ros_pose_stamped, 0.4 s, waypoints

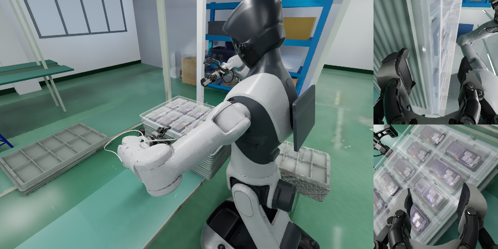R 416 -145 383, 43 76 -49, 73 -61 -31, 70. L 344 232 223, 15 -96 -24, 3 -24 97, 65. Camera -245 710 764, 58 -61 -54, -73 -69 0
right_pose: {position: {x: 0.4158, y: -0.1448, z: 0.3825}, orientation: {x: -0.813, y: -0.292, z: -0.382, w: 0.328}}
right_gripper: {position: 0.0703}
left_pose: {position: {x: 0.3438, y: 0.2323, z: 0.2228}, orientation: {x: 0.786, y: 0.057, z: 0.052, w: 0.614}}
left_gripper: {position: 0.0655}

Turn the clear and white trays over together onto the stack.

right_pose: {position: {x: 0.4034, y: -0.1893, z: 0.3500}, orientation: {x: -0.784, y: -0.344, z: -0.290, w: 0.427}}
right_gripper: {position: 0.0696}
left_pose: {position: {x: 0.3442, y: 0.2216, z: 0.2231}, orientation: {x: 0.786, y: 0.056, z: 0.051, w: 0.614}}
left_gripper: {position: 0.0659}
